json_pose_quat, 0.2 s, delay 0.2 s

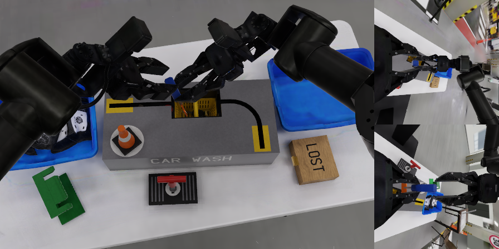R 541 25 281, -21 82 -54, 97 25 0, 24. L 538 48 363, 20 -67 -72, -96 -28 -1, 42. Camera 139 71 1118, 36 -6 -93, -16 -99 0
{"right": {"position": [0.541, 0.025, 0.281], "rotation": [0.382, -0.537, -0.693, -0.294], "gripper": 0.024}, "left": {"position": [0.538, 0.048, 0.363], "rotation": [0.222, 0.740, -0.558, 0.302], "gripper": 0.042}}

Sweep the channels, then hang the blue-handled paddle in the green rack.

{"right": {"rotation": [0.381, -0.538, -0.692, -0.294], "gripper": 0.000}, "left": {"position": [0.537, 0.043, 0.345], "rotation": [0.231, 0.739, -0.554, 0.305], "gripper": 0.000}}
